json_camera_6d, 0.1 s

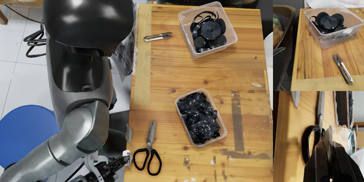R -31 201 783, 77 -40 49, 43 -25 -87, 4. L -20 -314 794, 96 21 19, -14 94 -29, 82. Camera 853, 0 -29 -96
{"right": {"position": [-0.031, 0.201, 0.783], "rotation": [-0.471, -0.882, 0.020, 0.427, -0.248, -0.870], "gripper": 0.004}, "left": {"position": [-0.020, -0.314, 0.794], "rotation": [0.241, -0.255, -0.936, -0.143, 0.945, -0.294], "gripper": 0.082}}

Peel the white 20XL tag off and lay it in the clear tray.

{"right": {"position": [-0.018, 0.196, 0.771], "rotation": [-0.462, -0.887, -0.006, 0.439, -0.222, -0.871], "gripper": 0.000}, "left": {"position": [-0.019, -0.313, 0.794], "rotation": [0.241, -0.255, -0.936, -0.144, 0.945, -0.294], "gripper": 0.082}}
